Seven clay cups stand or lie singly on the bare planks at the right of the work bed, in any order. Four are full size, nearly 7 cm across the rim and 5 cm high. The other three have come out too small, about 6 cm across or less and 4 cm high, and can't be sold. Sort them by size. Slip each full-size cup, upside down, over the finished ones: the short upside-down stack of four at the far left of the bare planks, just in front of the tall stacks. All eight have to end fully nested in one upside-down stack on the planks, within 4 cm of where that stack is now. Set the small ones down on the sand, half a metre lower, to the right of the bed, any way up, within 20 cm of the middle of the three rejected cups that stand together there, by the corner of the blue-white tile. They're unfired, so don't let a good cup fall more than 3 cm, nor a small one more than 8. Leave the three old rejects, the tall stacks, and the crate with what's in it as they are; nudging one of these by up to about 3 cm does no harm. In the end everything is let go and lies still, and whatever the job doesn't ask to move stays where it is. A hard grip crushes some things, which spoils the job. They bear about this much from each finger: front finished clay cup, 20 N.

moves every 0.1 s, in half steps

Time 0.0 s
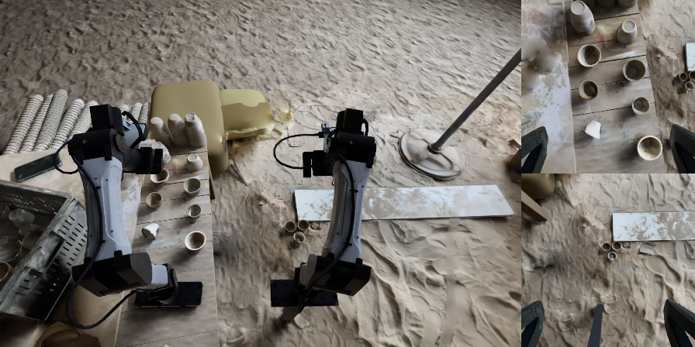C555 R543658364500589546600499502098 L415657365498588548600501502098

R478508496
R457516494503502499500
R415532487502502501500
R389538481504500500500
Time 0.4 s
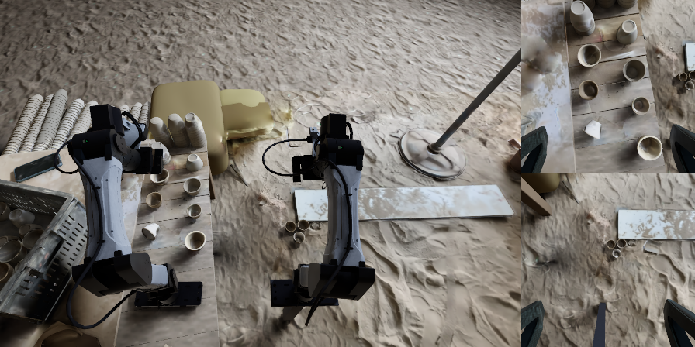C555 R536662363499590544600499505098 L415657365498588548600501502098

R372548483506500502500
R367556490506502502500
R362564496507502505500
R358566501507502505500
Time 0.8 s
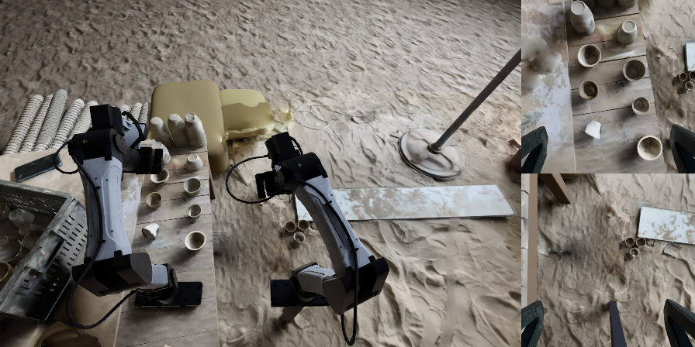C555 R509674357493591542598499518098 L415657365498588548600501502098

R359568506507500505495
R355570511505500504495
R354574512505498504495
R352576512505496504500
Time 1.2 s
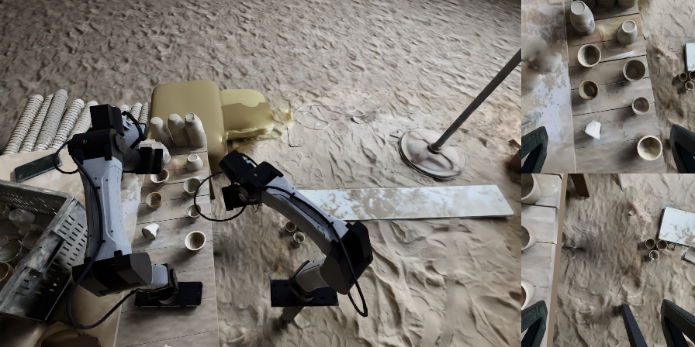C555 R484687356490591539596499527093 L415657365498588548600501502098

R352578512505494504500
R352580512505492504500
R358578514505492504500
R359568516506492507500
